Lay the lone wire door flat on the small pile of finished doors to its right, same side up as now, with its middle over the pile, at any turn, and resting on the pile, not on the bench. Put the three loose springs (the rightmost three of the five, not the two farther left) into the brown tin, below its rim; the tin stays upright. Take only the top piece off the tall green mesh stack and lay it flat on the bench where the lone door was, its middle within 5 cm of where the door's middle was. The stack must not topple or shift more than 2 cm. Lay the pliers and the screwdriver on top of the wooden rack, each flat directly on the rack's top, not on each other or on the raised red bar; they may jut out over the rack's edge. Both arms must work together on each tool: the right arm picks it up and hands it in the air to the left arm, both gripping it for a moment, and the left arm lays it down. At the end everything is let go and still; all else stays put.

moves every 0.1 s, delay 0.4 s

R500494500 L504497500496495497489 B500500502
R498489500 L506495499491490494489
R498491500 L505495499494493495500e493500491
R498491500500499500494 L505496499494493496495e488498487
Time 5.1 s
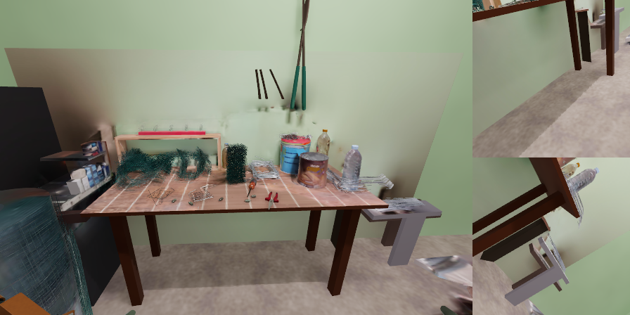C519 R605644323500536593400502499114e604643232 L390644340500538593595471512121e356627268 E500519

R498488500500500500494 L506496498490490494500
R498491500 L505496499493493495500
R498491500 L505496498494493496500e499502491
R498489500 L506495498491490494500e501504489
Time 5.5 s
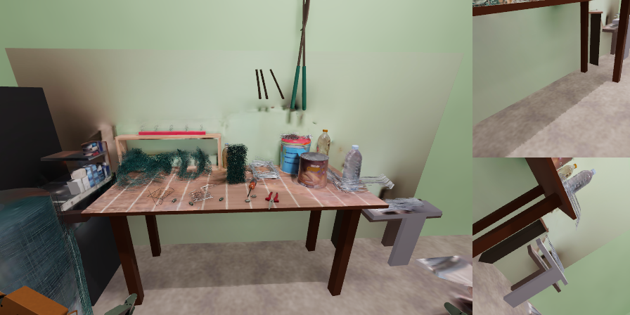C519 R605640323500535593400501499111e606643230 L392642341493546588591466525107e357628267 E500519

R497492500 L504497499493492495500
R497491500499499499494 L505497499493493496493
R498488500499499499494 L507495498491490494493
R498492500 L505496499494492495500
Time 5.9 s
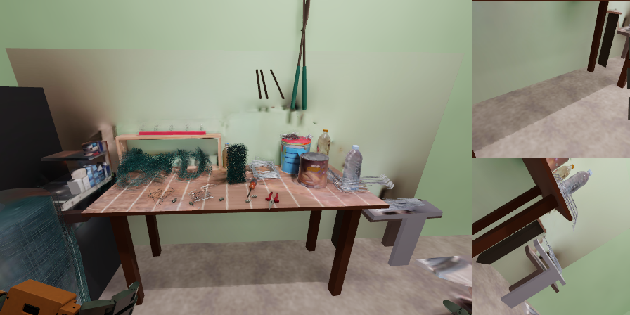C519 R605635323500535594400501500108e607642228 L395639340487558581584463540105e358630264 E500519

R498491500 L505497499493493496496
R498488500 L507495499491490494500
R498492500 L505496499494492496500
R498492500500500500494 L505497499493493496496
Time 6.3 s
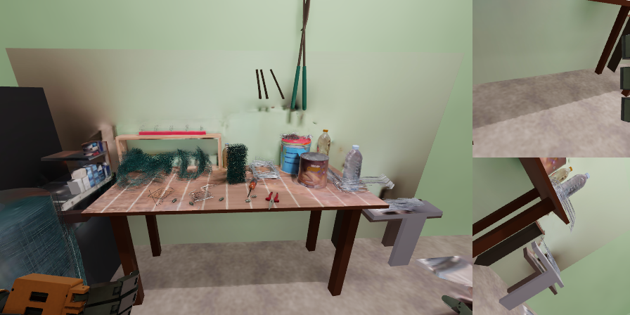C519 R605631323500536593400502499102e610642226 L398637340483567572575461554097e361632262 E500519

R498488500500500500494 L506496499490490494500
R497491500 L504497500493492495500
R498491500 L505497499494493495500
R498488501 L507495498491490494500
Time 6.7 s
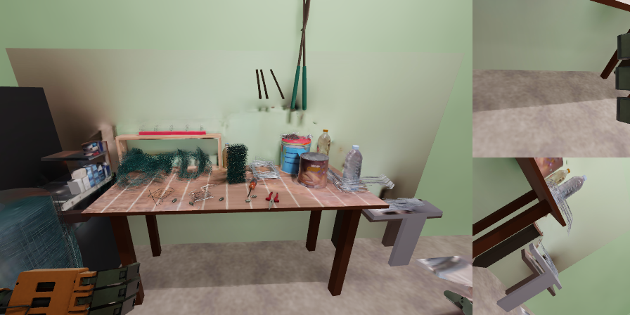C519 R605626323500535593400502499098e611641225 L401634340481576562565462566089e365635259 E500519

R498491500 L505497499493492496500
R498492500499499500495 L504497499493492496493
R498489500499499500495 L506496499491490494493
R497491500 L505497500493492496500
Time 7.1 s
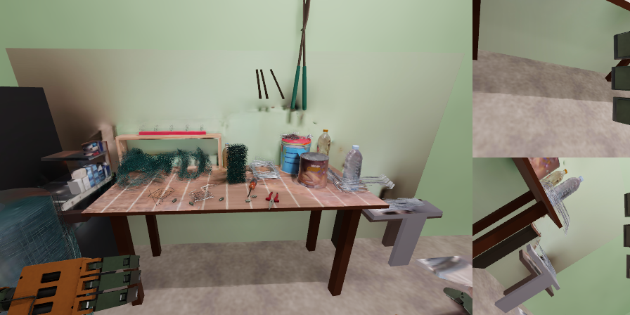C519 R605622323500535594400501499095e612641224 L404632340481584550552465578087e369637257 E500519

R498491500 L505497499493492496496
R498489500 L506496499491490494500
R498492500 L504498499493493496500
R498491500500500499494 L505497499493493496496
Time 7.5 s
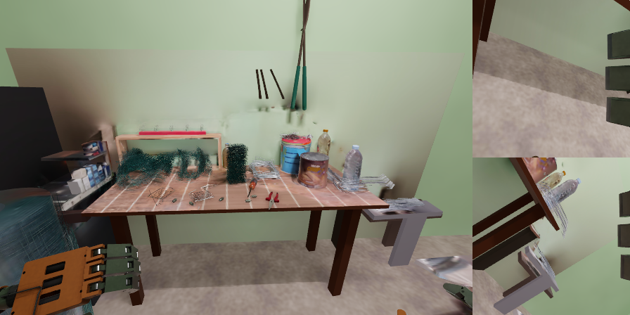C519 R605617323499536593400501499090e613640223 L407629340483591539539470587079e374639254 E500519

R498488500499500499494 L507496499491490494500
R498491501 L504498500493492496500
R498492500 L504497499493492496500
R498489500 L506496499491490494500e519504496
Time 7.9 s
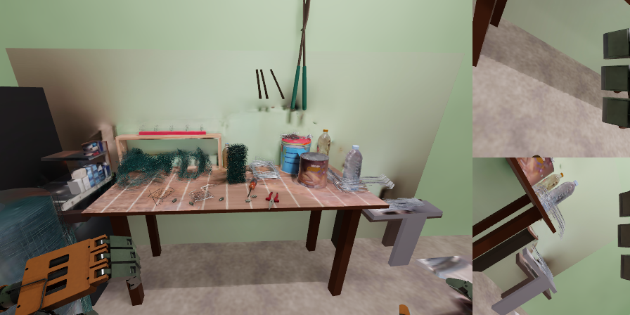C519 R605613323499536593400501499086e614640222 L410626340487596527527478594071e378641252 E500519

R497491500 L504498499493492496500e517503498
R497491500500500500495 L504497499493492496493
R498489500500500500495 L507495499491490494493
R498492500 L504498500493492496500
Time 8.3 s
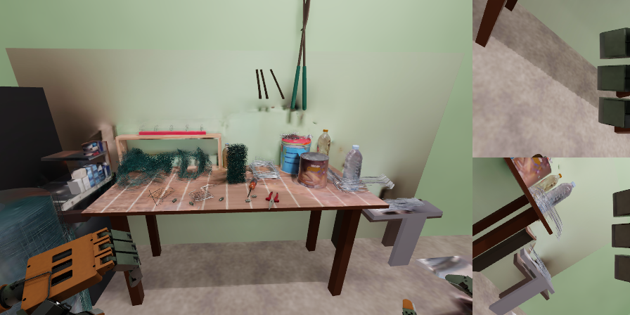C519 R605608323499536593400501499083e615639221 L413624339493599514513487598069e383642249 E500519

R498495500 L500495500497497499500
R498496501 L499490499e533488526
R498495501 L499487499e532482523
R498496500 L500487500
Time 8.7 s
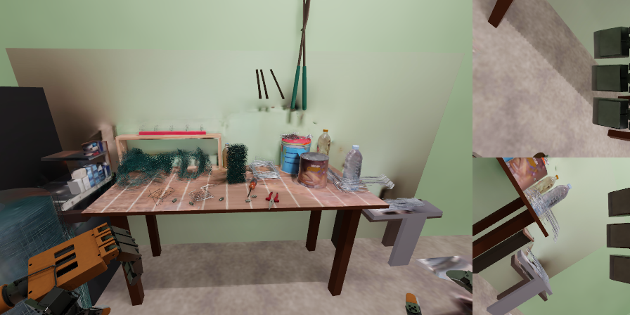C519 R605603323499536593400501499077e615639221 L416621339500600502501498600061e391642249 E500519

R499494500 L498486499
R498496500 L499488500e561465573
R498496500 L500489500e563453577
R498496500499500500494 L503487499
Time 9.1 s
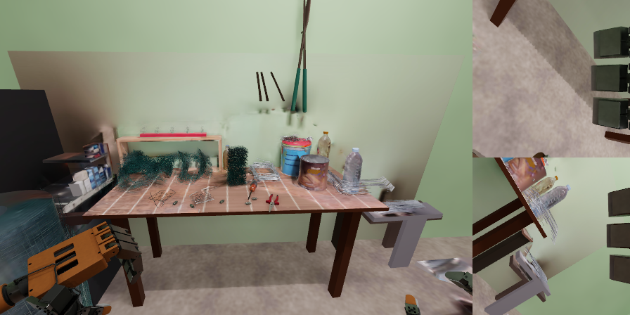C519 R608609321500536593400502499077e617643219 L418624338501600501499499600061e406645258 E500519

R498496500499500499494 L500487499
R498496500 L500487499e504480500
R497495501 L499487499
R498496500e494481500 L499488499e502483495
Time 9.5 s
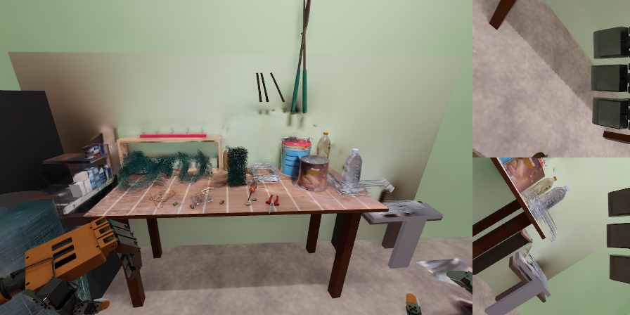C519 R608608321500536593400501499073e617643219 L418619338501600502500498600061e423633280 E500519

R498494500 L499487498
R498494501 L499489498
R498496500e497483502 L499490499e500487493
R498495500 L499487499
